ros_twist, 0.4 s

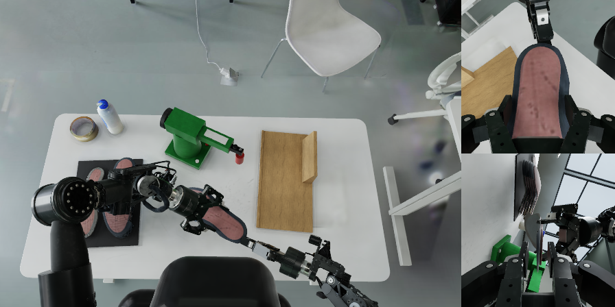R 231 -92 172, 41 90 -16, -19 25 95, 25. L 295 -14 171, -18 -71 -68, -79 51 -33, 68. Camera 67 -31 1179, 40 -1 -92, 2 -100 2

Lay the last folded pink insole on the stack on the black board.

right_twist: {linear: {x: 0.010, y: -0.034, z: 0.005}, angular: {x: -0.02, y: 0.00, z: -0.04}}
right_gripper: {position: 0.026}
left_twist: {linear: {x: 0.071, y: 0.102, z: 0.014}, angular: {x: 0.05, y: 0.21, z: 0.68}}
left_gripper: {position: 0.052}
